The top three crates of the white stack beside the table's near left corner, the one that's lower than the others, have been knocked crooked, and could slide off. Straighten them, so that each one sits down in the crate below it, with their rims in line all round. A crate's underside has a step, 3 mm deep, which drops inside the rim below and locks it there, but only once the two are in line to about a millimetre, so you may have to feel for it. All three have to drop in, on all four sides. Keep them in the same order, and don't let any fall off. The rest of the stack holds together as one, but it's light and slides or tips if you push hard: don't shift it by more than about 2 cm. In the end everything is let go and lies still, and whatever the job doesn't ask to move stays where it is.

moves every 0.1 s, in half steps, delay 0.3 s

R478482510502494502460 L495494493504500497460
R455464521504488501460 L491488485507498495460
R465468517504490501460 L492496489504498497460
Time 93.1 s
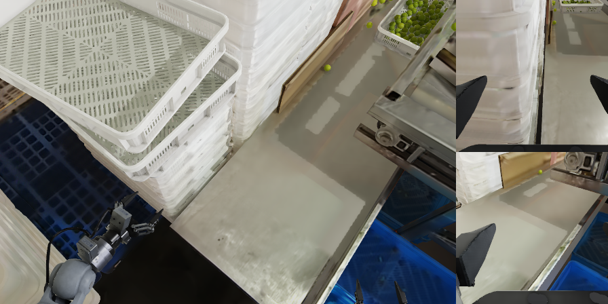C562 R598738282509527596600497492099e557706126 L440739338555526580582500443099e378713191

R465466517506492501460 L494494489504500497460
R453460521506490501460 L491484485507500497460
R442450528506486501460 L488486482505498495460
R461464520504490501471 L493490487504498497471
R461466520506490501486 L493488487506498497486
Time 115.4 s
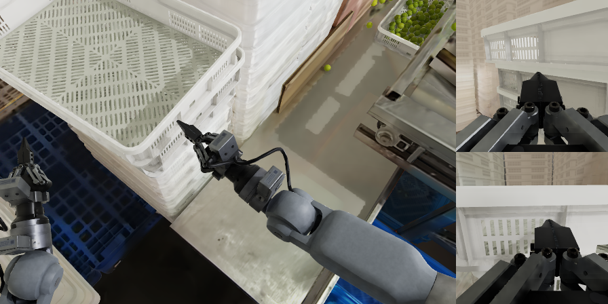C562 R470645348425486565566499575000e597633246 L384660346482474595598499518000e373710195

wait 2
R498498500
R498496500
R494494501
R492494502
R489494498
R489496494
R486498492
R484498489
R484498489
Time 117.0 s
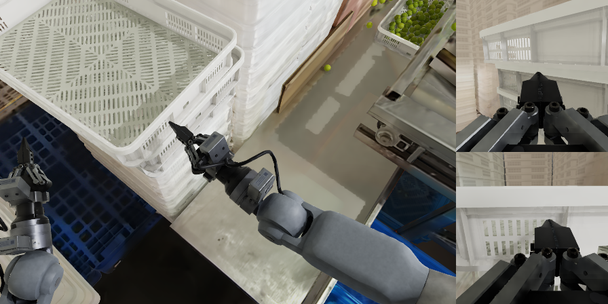C562 R466644347426487566566500575000e595632248 L384660346482473595598499518000e373710195

R488504492
R488504492
R493504493
R497504494e502510500
R497504496e502510500
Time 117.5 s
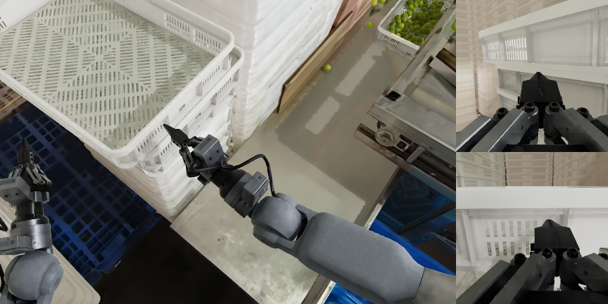C562 R463644346426486566566499575000e594632249 L384660346482473595598499518000e373710195

hold
hold
hold
hold
hold
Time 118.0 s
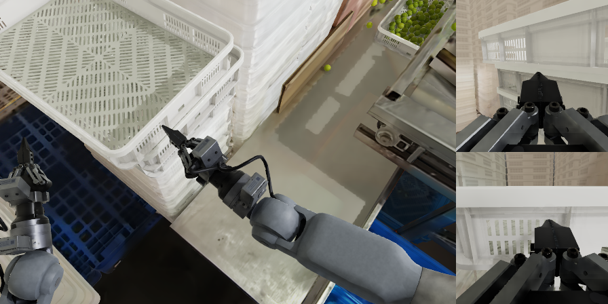C562 R463645345425486565566499575000e594633249 L384660346482473595598499518000e373710195

hold
R524504518
R548506536
R565508553
R560510558
R555510561e508534498
R555510563e506536501
R553504565
R550504568
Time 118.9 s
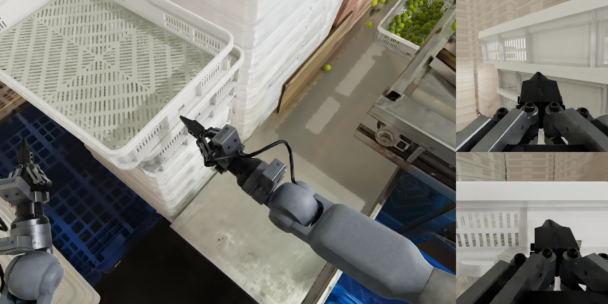C562 R474647355424487564565499576000e596636248 L384660346482473595598499518000e373710195

R546506567
R544506567
R546506569e487534519
R546504569e485536519
R548504568
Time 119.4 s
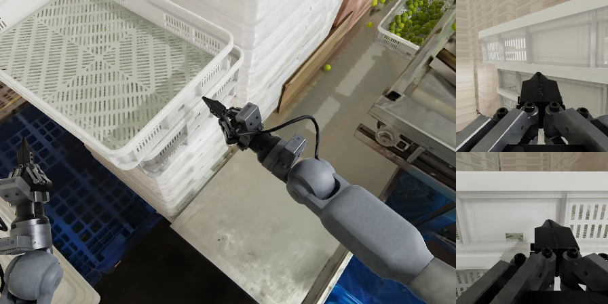C562 R485649370425487564565499576000e595642250 L384660346482473595598499518000e373710195

R543502563
R539502556
R531502545
R520500539
R511502535
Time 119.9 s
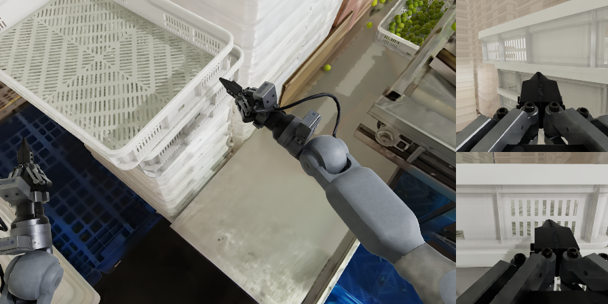C562 R494651384425487565565499576000e591648255 L384660346482473595598499518000e373710195

R508500529e482518514
R505500524e486518511
R501500518
R495502515
R491502514
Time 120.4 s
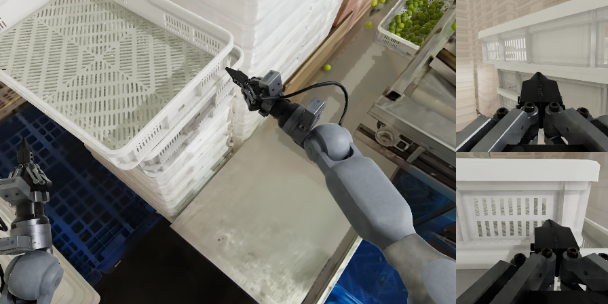C562 R497651392425487565566499575000e586650259 L384660346482473595598499518000e373710195

R491502514
R490504512
R493504505
R494502501
R496500499
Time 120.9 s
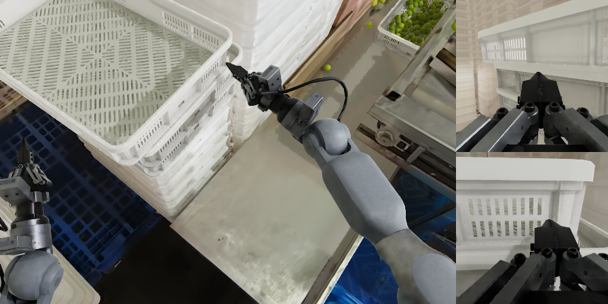C562 R496651395426486565566499575000e584652261 L384660346482473595598499518000e373710195

R496500499
R496500501
hold
R496500499
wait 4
R490496471
R481492445
R483488442
R477486445
R469484443
